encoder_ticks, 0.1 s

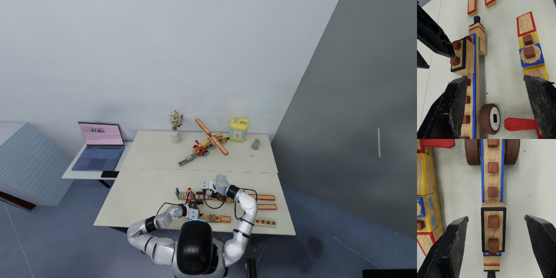R joints -106 -46 88 6 49 51 57, 310 -51 135, 1 25 -97, 100 -2 1, 51. L joints -34 65 -34 -52 -24 35 -30, 215 7 137, 28 -79 -54, -87 3 -50, 53. Camera -57 -44 1066, 65 2 -76, 3 -100 -1
848,1526,3050,2121,2611,2633,2692,51,1658,2792,1661,1454,1776,2448,1709,53

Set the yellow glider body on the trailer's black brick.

848,1526,3050,2121,2611,2632,2693,52,1598,2711,1599,1485,1720,2581,1691,52
